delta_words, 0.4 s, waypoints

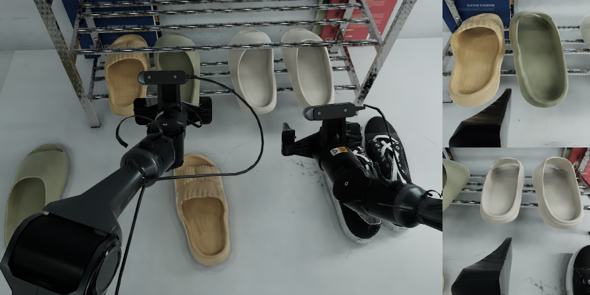R 182 638 450, -11 46 88, 99 -1 13, 99. L -96 635 508, -4 57 82, 100 1 4, 99. Camera 777, 0 85 53, 100 0 0

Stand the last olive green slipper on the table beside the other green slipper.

R right 0 open 1 L right 3 down 52 away 55 tipaway 3 ccw 3 open 1
